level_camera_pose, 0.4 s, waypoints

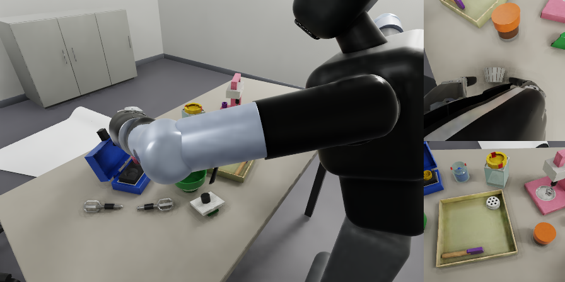R 292 464 791, -60 69 -40, -32 25 91, 51, tips 1 10 146, -9 78 134, -10 40 76, -28 43 76, -45 48 72. L -210 434 568, 0 100 0, -51 0 86, 33, tips -21 15 141, -11 65 127, 0 49 79, 16 48 69, 34 54 70. Camera 496, 0 56 83, 100 0 0
R573616448440569460468525591051t500500500i500500500m500500500r500500500l500500500 L448608392500600500449500586033t500500500i500500500m500500500r500500500l500500500

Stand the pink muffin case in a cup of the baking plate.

R573616448439569460467524591057 L447609392500600501449500586000
